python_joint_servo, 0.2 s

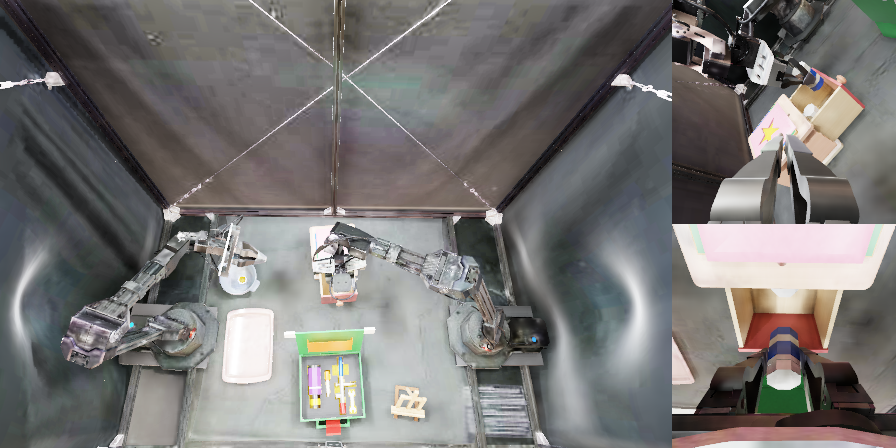R joints -24 31 -24 19 94 -122, 130 -15 134, -38 -4 -93, 11 -99 0, 30. L joints 73 -24 51 -80 69 -17, 172 203 244, -4 -94 -34, -64 29 -72, 0. Camera -204 20 1248, 43 -2 -90, 0 -100 2
right.servo_j([-0.426, 0.539, -0.424, 0.337, 1.647, -2.131])
right.gripper.move(0.030)
left.servo_j([1.280, -0.420, 0.893, -1.388, 1.196, -0.294])
left.gripper.move(0.000)

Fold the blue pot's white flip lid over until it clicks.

right.servo_j([-0.435, 0.563, -0.346, 0.344, 1.555, -2.179])
right.gripper.move(0.000)
